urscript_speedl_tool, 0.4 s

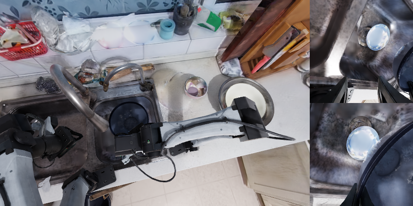R -18 637 100, -17 95 28, -61 -32 72, 5. L -256 592 73, 30 92 26, 68 -40 62, 39. Camera 907, 7 93 36, 100 -7 0

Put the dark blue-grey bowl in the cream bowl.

speedl(in_tool([-0.267, -0.013, -0.062, 0.08, -0.25, 0.71]), a=5) # right
rq_move(255) # right
speedl(in_tool([0.062, -0.081, -0.052, -0.08, 0.26, -0.54]), a=5) # left
rq_move(99) # left
